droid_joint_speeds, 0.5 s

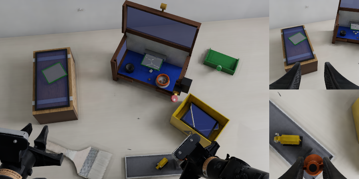R joints 42 76 -20 -5 9 9, 196 -135 66, 41 33 -85, 61 -79 -2, 26. L joints -15 45 -35 0 25 1, 258 227 281, 85 -23 -47, -28 -96 -3, 32. Camera 4 33 950, 44 -6 -89, -13 -99 0

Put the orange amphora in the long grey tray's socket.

[-0.02, 0.03, 0.03, 0.11, -0.07, -0.10, 0.79, 0.00, 0.00, 0.00, 0.00, 0.00, 0.00, 0.67]
